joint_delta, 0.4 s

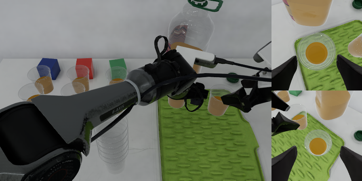R joints -8 102 -60 65 38 -97, 424 -234 107, 54 46 -70, 65 -76 0, 82. L joints -47 135 -117 21 44 -39, 454 -93 72, 56 -19 -81, -34 -94 -1, 74. Camera 27 19 511, 70 0 -71, 0 -100 0

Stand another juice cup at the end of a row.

R500500500500500500501 L509555453508474497495
